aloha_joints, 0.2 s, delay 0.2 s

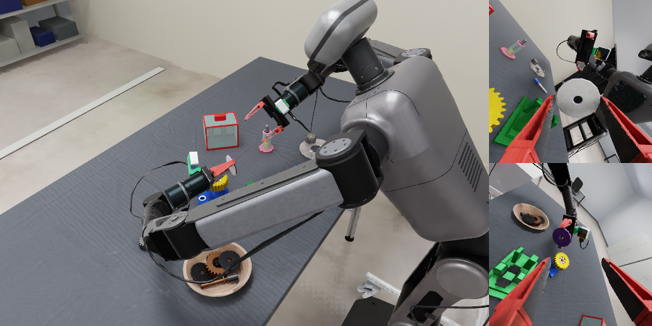R joints 24 129 -39 -61 -26 2, 360 -33 260, 30 90 -32, 76 -2 65, 77. L joints -10 145 -107 -86 75 62, 376 96 186, -39 -91 16, -45 34 82, 62. Camera -140 808 906, 42 -66 -63, -84 -54 0
[-0.180, 2.536, -1.863, -1.509, 1.311, 1.084, 0.69, 0.413, 2.252, -0.685, -1.063, -0.457, 0.029, 0.86]

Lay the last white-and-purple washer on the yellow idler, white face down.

[-0.130, 2.728, -1.877, -1.795, 1.332, 0.925, 0.24, 0.413, 2.252, -0.685, -1.063, -0.457, 0.029, 0.87]
